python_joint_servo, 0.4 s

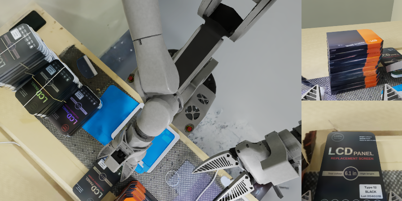R joints -3 2 -116 -52 135 -3 -49, 494 55 54, 70 -3 -72, -3 -100 0, 97. L joints 96 18 -21 -138 -13 63 -26, 325 284 180, 87 -24 -43, -26 -96 0, 82. Base. Camera 318 77 702, -13 -11 -99, -66 75 0
right.servo_j([-0.055, 0.041, -2.018, -0.915, 2.365, -0.056, -0.862])
right.gripper.move(0.097)
left.servo_j([1.676, 0.310, -0.358, -2.412, -0.233, 1.107, -0.453])
left.gripper.move(0.082)
base.move(0.000, 0.000, 0.000)

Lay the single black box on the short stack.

right.servo_j([0.075, -0.207, -2.067, -1.403, 2.390, 0.129, -0.993])
right.gripper.move(0.087)
left.gripper.move(0.084)
base.move(0.000, 0.000, -0.001)
